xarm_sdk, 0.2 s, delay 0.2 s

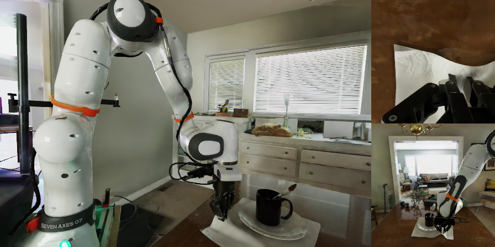R 458 10 25, 0 -1 -100, 84 55 0, 15. Camera 173 -535 410, 26 96 -8, 97 -26 2
arm.set_servo_cartesian([458.3, 9.9, 24.7, -180.0, 0.5, 123.2])
arm.set_gripper_position(147)

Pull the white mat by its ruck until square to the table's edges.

arm.set_servo_cartesian([460.8, 11.4, 21.6, -179.6, 0.1, 123.1])
arm.set_gripper_position(0)
